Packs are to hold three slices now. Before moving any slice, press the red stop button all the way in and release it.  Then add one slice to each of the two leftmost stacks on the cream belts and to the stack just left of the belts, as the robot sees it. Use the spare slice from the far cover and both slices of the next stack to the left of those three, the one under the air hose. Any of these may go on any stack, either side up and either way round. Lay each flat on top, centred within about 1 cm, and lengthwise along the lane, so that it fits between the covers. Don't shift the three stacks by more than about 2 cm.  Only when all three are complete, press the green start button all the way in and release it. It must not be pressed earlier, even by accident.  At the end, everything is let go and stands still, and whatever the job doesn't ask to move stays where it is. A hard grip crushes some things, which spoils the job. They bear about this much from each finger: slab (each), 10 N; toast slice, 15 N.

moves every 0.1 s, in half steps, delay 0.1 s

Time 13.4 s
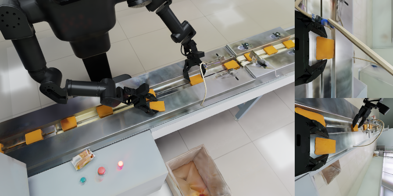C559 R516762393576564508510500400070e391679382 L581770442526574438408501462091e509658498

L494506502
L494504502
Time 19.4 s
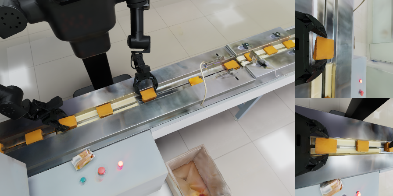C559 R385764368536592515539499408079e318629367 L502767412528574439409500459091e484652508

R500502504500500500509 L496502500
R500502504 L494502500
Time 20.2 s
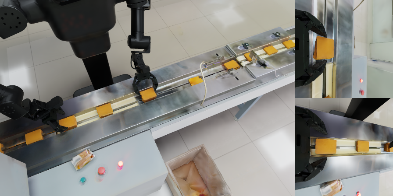C559 R385764368536592515539499408095e318629367 L501767412527574439409501460094e485652508

R500488502 L500490500
R500474502 L500482502
R505470486500512500500 L506476506
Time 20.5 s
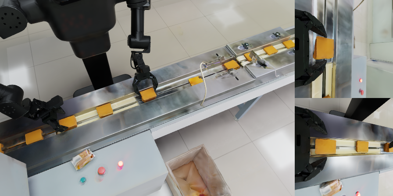C559 R385763369536592515539499408095e318628367 L501766412527574439409500459094e485652508

R510472467500524498500 L517474511
R522478444498538494500 L539482519
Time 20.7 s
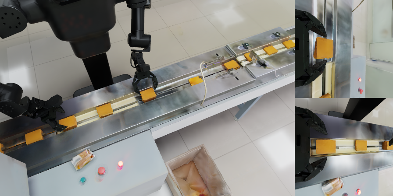C559 R386760368537592513533500406095e317626367 L501763412527574439409500459094e486650509

R525484430496550494500 L558494528
R529486426498552494460 L583498536
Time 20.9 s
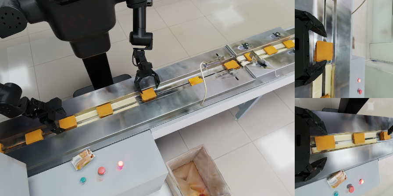C559 R388758362541591506517499402095e317625367 L505762414527574439409500459094e488648511

R531486428498552494460 L597500545
R536486417496552494460 L608502550500500500500
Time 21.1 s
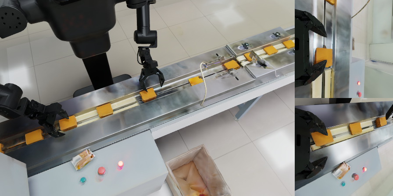C559 R391757354543590497497498400083e317625366 L514762418527574438409499459094e492646511

R540484411497550492460 L610506550
R541482403497552492460 L614508550502500502500
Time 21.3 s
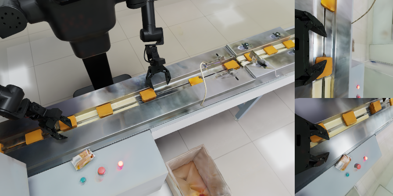C559 R394756346543590488478498403054e318627366 L524762422526574438409498460094e496644512

R537484399495554492460 L612510548502500506500
R541484403495552492465 L614510548500500506500
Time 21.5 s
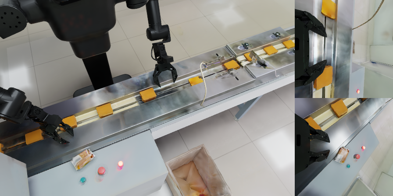C559 R397755337541589479459498409028e319629365 L534763427524575438409495460094e500643512

R541484405495552492479 L616510546500500506500
R541486405495552492493 L617512544500502504500
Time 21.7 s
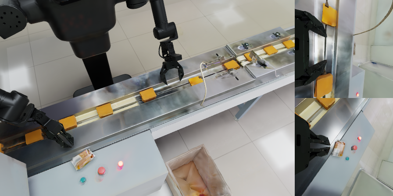C559 R400754330539588472446498416007e321631364 L542764431521575438409493460094e504642511

R541490407497552492500 L617510542500502504500
R542504409497540492500e536562497 L613510542
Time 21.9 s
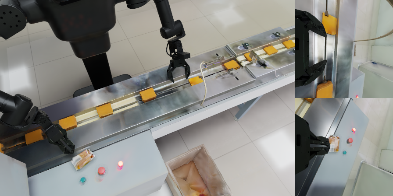C559 R403753320534587464430498429000e323635363 L553766435518576438408490461094e508643509

R544514411496526494500e544564497 L611508538
R537536423500514496500 L592508530
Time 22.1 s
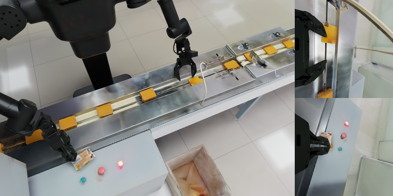C559 R408753309530585457419499442000e328643362 L566767441517576438409489461094e513646506

R537550427 L578506523
R526534438 L553502512
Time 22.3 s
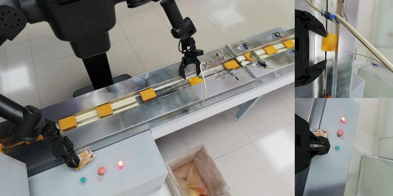C559 R411758302529585457417500444000e333648361 L574768444517577438409489461094e516648503

R519520463 L535500508
R511510483 L514500503
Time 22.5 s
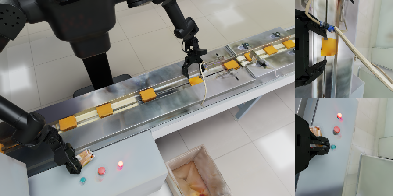C559 R413761297529585456417500445000e337652360 L579768446518576438409489461094e517650501

R506502494 L506500500
R502498496
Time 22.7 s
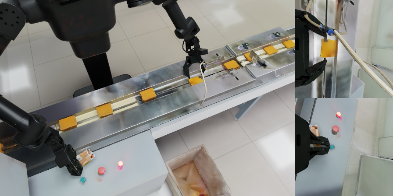C559 R414762296529585456417500445000e339653359 L580769446518576438409490460094e518650500

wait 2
L504504496
L503508492
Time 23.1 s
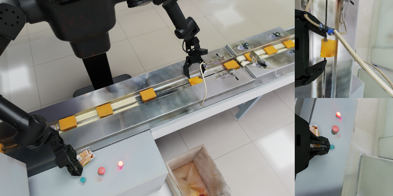C559 R414762295529585456417500445000e339653359 L580769446518576438409490461094e518650500

L501506492
L502508494
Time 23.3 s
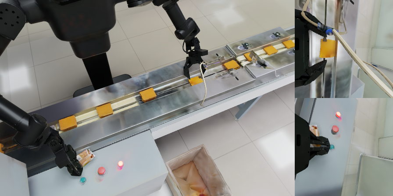C559 R414762295529585456417500445000e339653359 L580769445518576438409490460094e518651499

L502510494
L501510492
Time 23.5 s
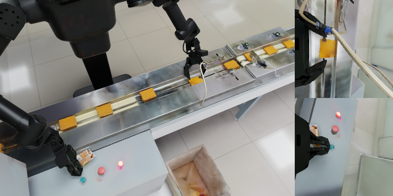C559 R414762295529585456417500445000e339653359 L581770444518576438409490460094e518652498

L501510492
L501512492
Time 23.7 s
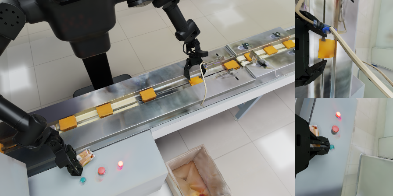C559 R414762295529585456417500445000e339653359 L581771444518576438409490461094e519653497

L501510492
L498506494
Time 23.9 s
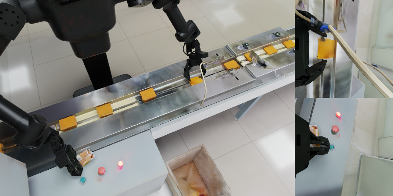C559 R414762295529585456417500445000e339653359 L581772443518576438409490461094e519654496

L494504494
L492506497502500496500
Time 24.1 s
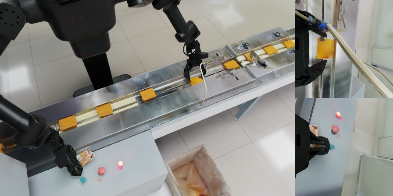C559 R414762295529585456417500445000e339653359 L581772442518576438409490460094e519654496

L492506497503500492500
L490508499505500488500
